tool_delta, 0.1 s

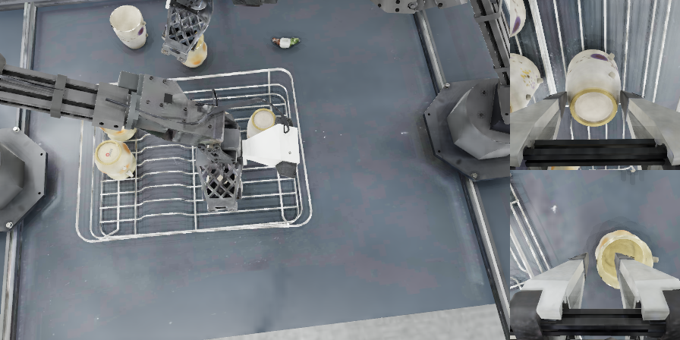R -158 702 509, -36 93 10, 27 0 96, 26. L -67 703 232, 1 100 0, 4 0 -100, 53. Camera 794, -1 94 33, 100 2 0

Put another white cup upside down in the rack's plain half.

R491499521500501501500 L498502510500500501460
